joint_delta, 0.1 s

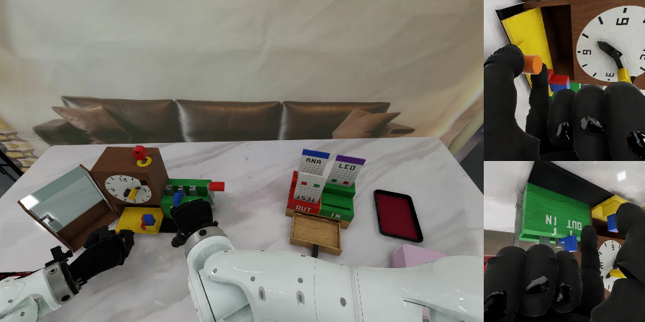R joints -41 -79 -8 -79 -15 47 -21, 456 142 98, 3 64 -77, -100 -4 -7, 26, tips -5 -140 184, 3 -172 178, -8 -135 90, 7 -131 85, 13 -128 73. L joints 80 -35 -39 -73 121 28 33, 471 316 47, 70 27 -66, 55 -79 26, 16, tips -19 145 178, -19 166 169, -19 137 89, -7 134 77, 6 123 69. Camera 169 -13 617, 71 0 -70, -1 -100 -1

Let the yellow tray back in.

R597627391359426511558488t504496498i502505497 L452461499556503473524492t500500500r500500500
